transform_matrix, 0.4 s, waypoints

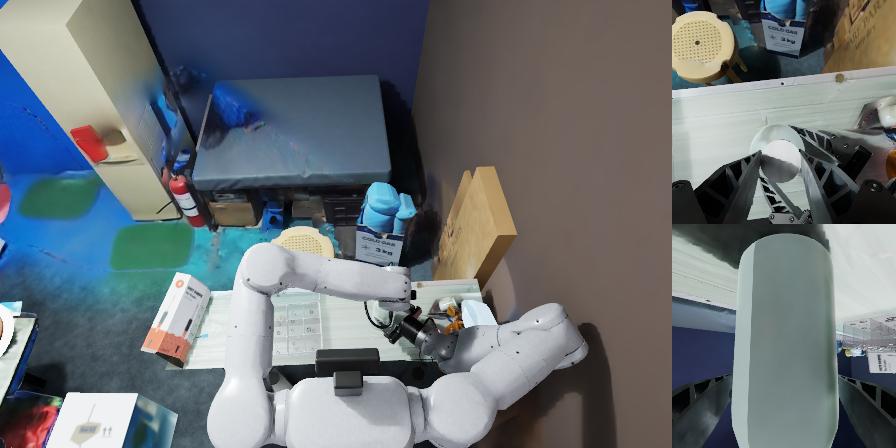R 361 -127 89, 66 67 -33, -71 70 0, 70. L 359 -131 188, 34 -4 -94, -9 -100 1, 30. Camera -133 9 1284, 57 1 -82, -2 -100 -2
right matrix: -0.232 -0.711 0.663 0.361 -0.237 0.703 0.671 -0.127 -0.943 -0.002 -0.332 0.089; gripper: 0.070
left matrix: 0.936 -0.088 0.341 0.359 -0.080 -0.996 -0.037 -0.131 0.343 0.007 -0.939 0.188; gripper: 0.030

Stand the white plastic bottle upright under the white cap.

right matrix: -0.238 -0.709 0.664 0.361 -0.242 0.706 0.666 -0.129 -0.941 -0.003 -0.340 0.087; gripper: 0.029
left matrix: 0.935 -0.089 0.343 0.357 -0.081 -0.996 -0.038 -0.127 0.345 0.008 -0.939 0.179; gripper: 0.000
